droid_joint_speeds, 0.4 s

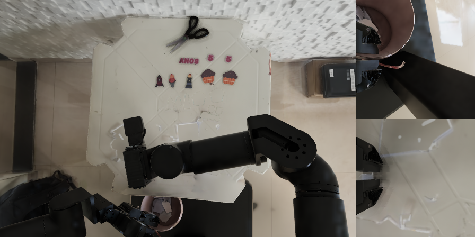R joints -75 -4 103 -102 -157 0 -80, 243 128 15, 1 0 -100, 22 -98 0, 12. L joints -13 79 -76 -139 1 18 -44, 3 127 -35, -44 -52 -73, -88 43 22, 10. Camera 315 -4 895, 7 6 -100, 2 -100 -5

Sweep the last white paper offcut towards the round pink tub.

[-0.05, 0.00, 0.14, -0.27, -0.02, -0.29, 0.03, 0.86, 0.00, 0.00, 0.00, 0.00, 0.00, 0.00, 0.00, 1.00]
